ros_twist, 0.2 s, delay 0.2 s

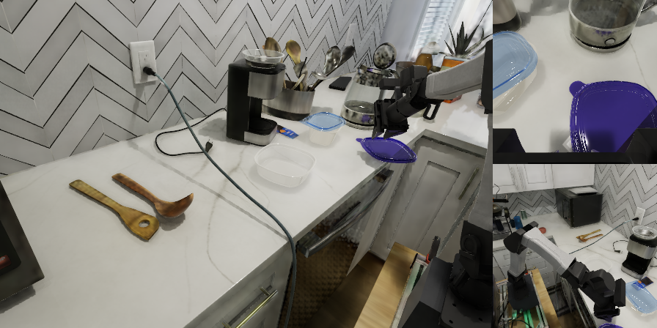R 316 -405 78, 49 -52 -70, -73 -68 0, 37. Camera 146 544 482, 50 -68 -54, -78 -63 7

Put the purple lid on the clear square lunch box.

twist: {linear: {x: 0.079, y: -0.071, z: -0.044}, angular: {x: -0.06, y: -0.04, z: 0.02}}
gripper: {position: 0.038}
